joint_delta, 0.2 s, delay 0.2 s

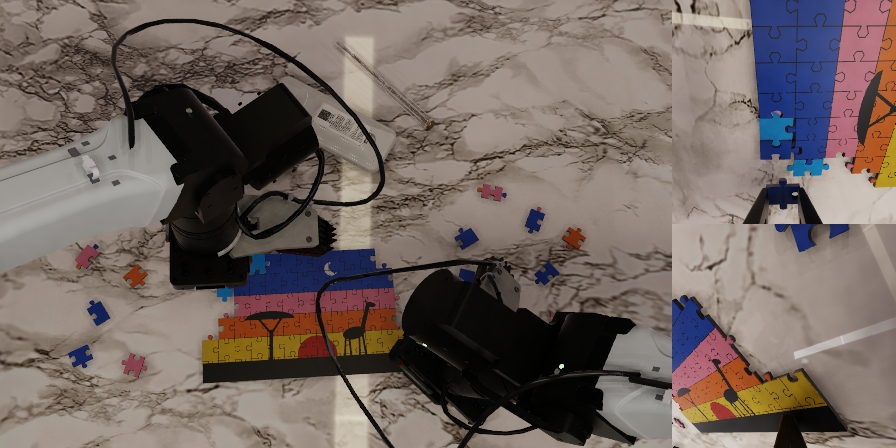R joints 65 94 42 -9 -2 100, 152 -83 17, 19 44 -88, -54 -70 -47, 0. L joints -51 121 89 -61 2 34, 238 98 30, -5 1 -100, -100 -8 5, 18. Camera -2 -4 859, 32 -1 -95, 2 -100 2

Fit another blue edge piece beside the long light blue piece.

R494506502481514503500 L499501490525499493498
